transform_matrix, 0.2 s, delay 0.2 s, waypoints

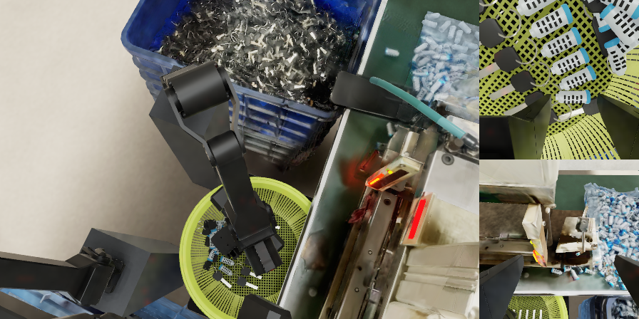R 350 -202 288, 77 0 -63, 1 -100 0, 86. L 233 6 -91, 0 8 -100, -90 44 4, 44. Camera 244 -73 767, -10 24 -97, 93 38 0
right matrix: 0.634 0.006 0.774 0.350 0.006 -1.000 0.003 -0.202 0.774 0.003 -0.634 0.288; gripper: 0.086
left matrix: -0.440 -0.898 -0.002 0.233 -0.895 0.438 0.076 0.006 -0.068 0.036 -0.997 -0.091; gripper: 0.044

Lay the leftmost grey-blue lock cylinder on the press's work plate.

left matrix: -0.440 -0.898 -0.005 0.232 -0.895 0.438 0.078 0.006 -0.068 0.038 -0.997 -0.100
